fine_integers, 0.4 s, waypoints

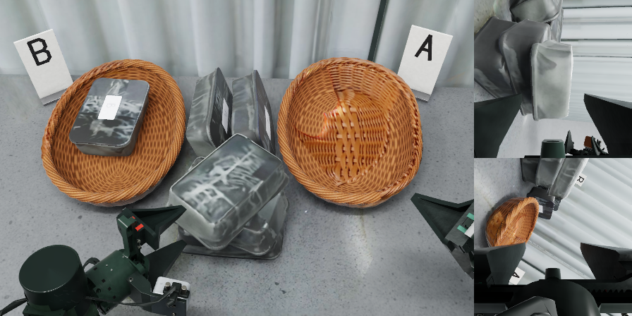R 334 -208 189, 76 61 -21, -17 50 85, 83. L 346 115 125, 75 -64 -14, 11 -9 99, 76. Camera -1 1 699, 64 5 -77, 4 -100 -3
33435,-20850,18921,3684,19269,12011,8318,34630,11500,12467,15935,7386,6370,7577

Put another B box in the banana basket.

33441,-20833,18918,3683,19265,12012,8362,37596,9359,12162,15894,7431,6475,7478
